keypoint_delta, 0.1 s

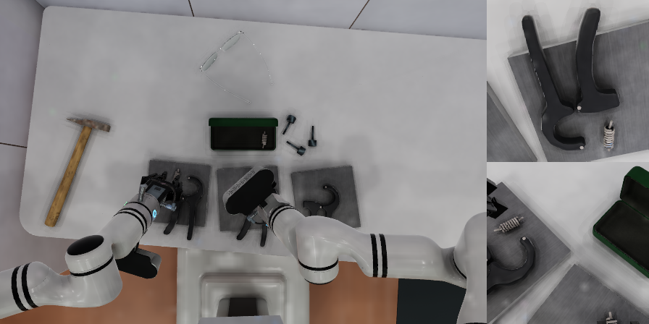R 15 806 -4, -28 91 31, 76 1 66, 23. L -164 786 10, 13 91 38, -94 0 33, 22. Camera 868, 0 100 6, 100 0 0

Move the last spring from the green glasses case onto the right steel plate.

R505481497499500498506500504 L500500500496500502504500499
